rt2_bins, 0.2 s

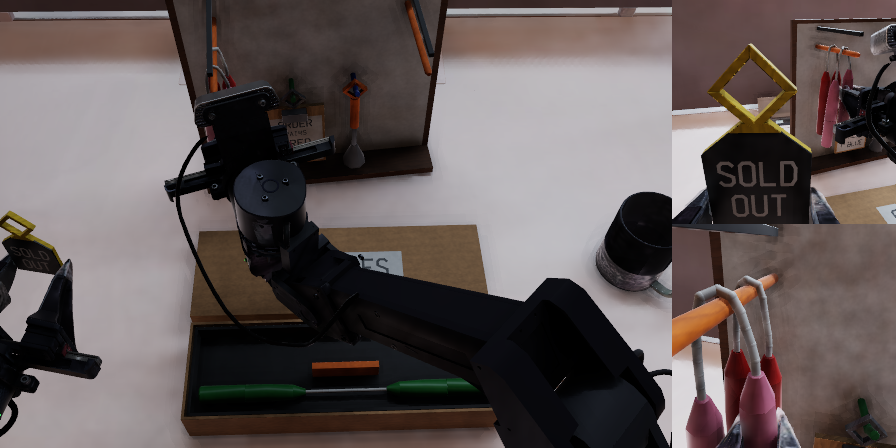R 518 121 190, 95 31 1, 30 -95 3, 16. L 309 266 219, 99 -16 0, -16 -99 0, 44. Camera 4 -1 721, 58 2 -82, 2 -100 -1

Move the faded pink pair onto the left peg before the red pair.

0 128 128 128 128 128 128 255 128 128 128 128 128 128 255
